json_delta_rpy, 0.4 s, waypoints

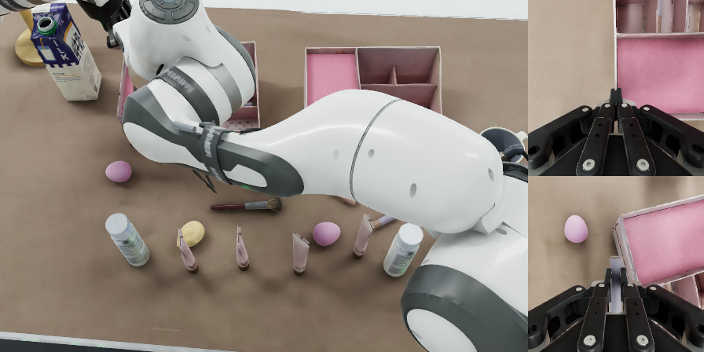R 519 274 133, 17 32 -93, 98 -13 14, 12. L 702 345 114, 3 -26 -96, -99 -12 0, 3. Camera -5 -3 863, 50 8 -86, 9 -99 -4

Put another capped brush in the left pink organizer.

{"right": {"position": {"x": 89.8, "y": -46.5, "z": 41.4}, "rotation": {"roll": 9.5, "pitch": -1.6, "yaw": 10.0}, "grip": 0.00}, "left": {"position": {"x": -0.1, "y": 0.0, "z": -0.1}, "rotation": {"roll": 0.0, "pitch": 0.1, "yaw": 0.0}, "grip": 0.00}}
